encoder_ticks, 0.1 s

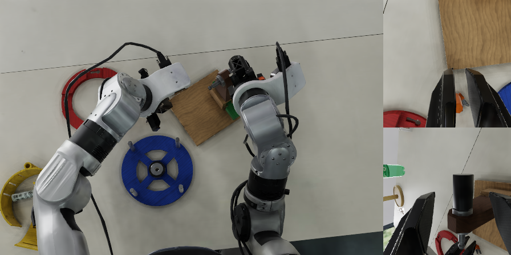R joints -48 4 -18 -11 85 29 -89, 393 -110 133, 74 6 -67, -61 -36 -70, 51. L joints -82 28 -66 37 -36 49 -46, 374 22 42, 18 -41 -89, -92 -39 -1, 11. Camera 87 -5 919, 26 -2 -97, -6 -100 0
1499,2096,1845,1926,3021,2377,1035,51,1114,2369,1297,2464,1642,2610,1520,11

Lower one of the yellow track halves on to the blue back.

1511,2095,1853,1873,3052,2384,1001,51,1118,2479,1373,2315,1556,2713,1539,53
